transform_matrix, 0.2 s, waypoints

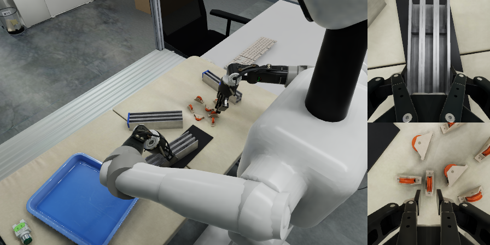R 392 -295 50, 16 13 -98, 65 -76 0, 27. L 401 21 40, -8 -44 -89, -98 18 0, 64. Camera -22 428 881, 43 -50 -75, -76 -65 0
right matrix: 0.744 0.650 0.158 0.392 0.636 -0.760 0.133 -0.295 0.206 0.002 -0.978 0.050; gripper: 0.027
left matrix: -0.156 -0.984 -0.084 0.401 -0.880 0.177 -0.441 0.021 0.449 0.005 -0.894 0.040; gripper: 0.064

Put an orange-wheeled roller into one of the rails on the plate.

right matrix: 0.745 0.648 0.160 0.392 0.634 -0.762 0.133 -0.295 0.208 0.002 -0.978 0.044; gripper: 0.028
left matrix: -0.157 -0.984 -0.084 0.400 -0.880 0.178 -0.440 0.021 0.448 0.005 -0.894 0.040; gripper: 0.023
